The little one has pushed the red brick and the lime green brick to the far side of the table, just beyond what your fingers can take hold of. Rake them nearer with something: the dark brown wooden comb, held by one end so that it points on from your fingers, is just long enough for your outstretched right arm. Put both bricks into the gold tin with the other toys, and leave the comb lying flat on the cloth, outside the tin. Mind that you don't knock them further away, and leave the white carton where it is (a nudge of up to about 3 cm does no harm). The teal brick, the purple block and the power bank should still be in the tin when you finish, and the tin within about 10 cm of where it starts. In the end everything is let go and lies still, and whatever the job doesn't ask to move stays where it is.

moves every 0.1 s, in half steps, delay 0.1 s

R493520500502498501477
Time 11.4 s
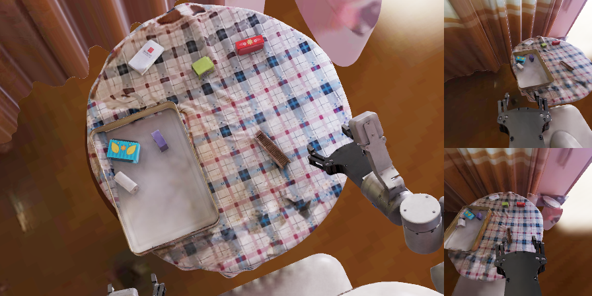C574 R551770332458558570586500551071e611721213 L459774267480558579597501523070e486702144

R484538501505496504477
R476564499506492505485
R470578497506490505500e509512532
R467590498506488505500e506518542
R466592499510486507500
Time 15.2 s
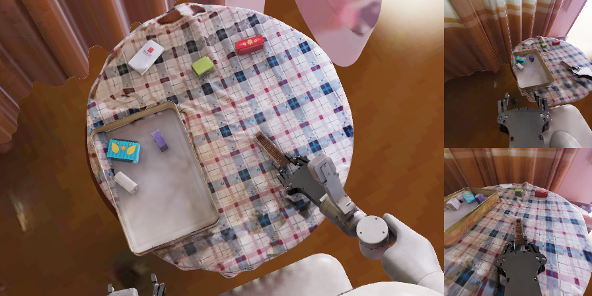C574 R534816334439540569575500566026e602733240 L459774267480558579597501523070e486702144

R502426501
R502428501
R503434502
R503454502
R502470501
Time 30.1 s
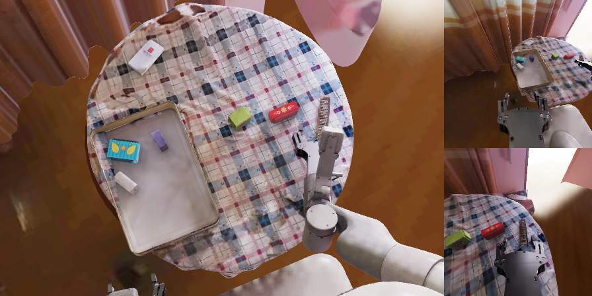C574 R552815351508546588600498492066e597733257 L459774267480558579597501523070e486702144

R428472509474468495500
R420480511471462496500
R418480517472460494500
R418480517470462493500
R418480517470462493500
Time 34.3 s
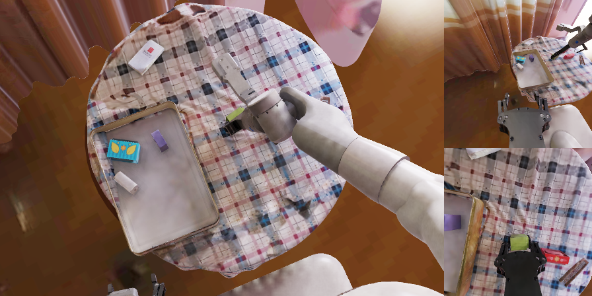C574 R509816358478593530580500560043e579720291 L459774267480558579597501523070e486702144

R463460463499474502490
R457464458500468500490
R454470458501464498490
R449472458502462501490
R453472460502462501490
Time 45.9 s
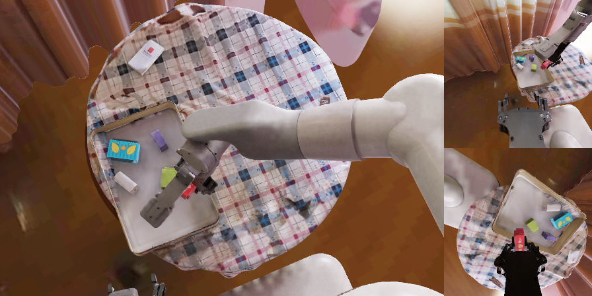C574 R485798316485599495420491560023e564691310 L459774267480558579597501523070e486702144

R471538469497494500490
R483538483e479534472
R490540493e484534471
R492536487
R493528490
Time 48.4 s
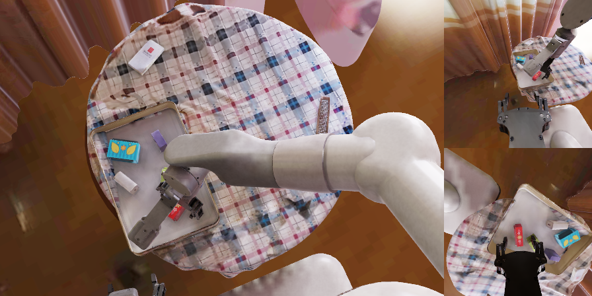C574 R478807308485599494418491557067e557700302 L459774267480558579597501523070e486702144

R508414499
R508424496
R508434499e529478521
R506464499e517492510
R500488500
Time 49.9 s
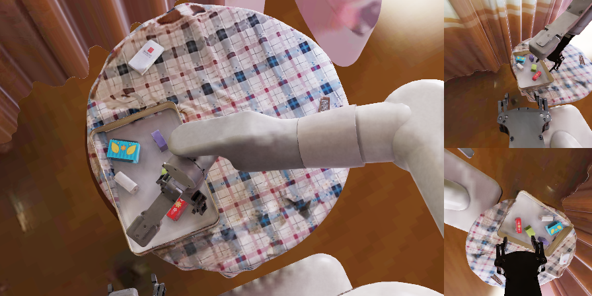C574 R480788307485599494418491557067e565692310 L459774267480558579597501523070e486702144

hold
hold
hold
hold
hold
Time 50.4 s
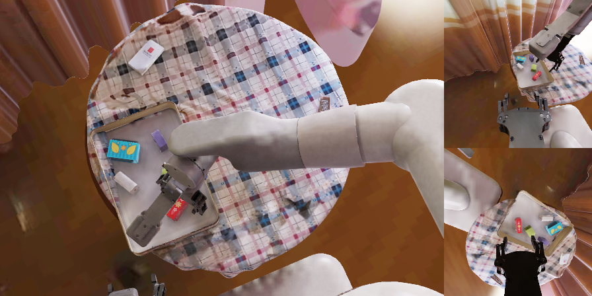C574 R480788307485599494418491557067e565692310 L459774267480558579597501523070e486702144

done
